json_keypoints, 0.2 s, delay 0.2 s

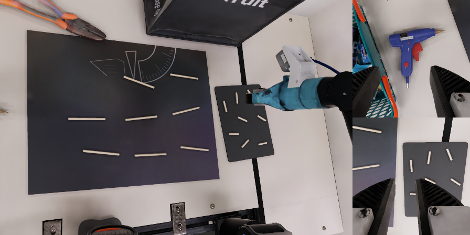R 313 -305 145, 21 2 -98, 9 -100 0, 25. L 247 310 130, 37 -7 -93, -36 -93 -7, 65. Camera 153 195 720, 17 -44 -88, -9 -90 43
{"right": {"points": [288.3, -306.7, 262.2, 310.9, -282.3, 144.7, 315.1, -327.3, 144.9]}, "left": {"points": [203.0, 318.6, 241.7, 232.1, 270.5, 127.5, 262.3, 349.5, 133.4]}}

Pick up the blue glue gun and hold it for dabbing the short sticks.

{"right": {"points": [314.4, -312.0, 209.0, 318.1, -289.1, 89.2, 323.8, -333.0, 89.2]}, "left": {"points": [206.9, 331.0, 202.4, 225.8, 276.7, 89.0, 259.6, 353.5, 88.9]}}
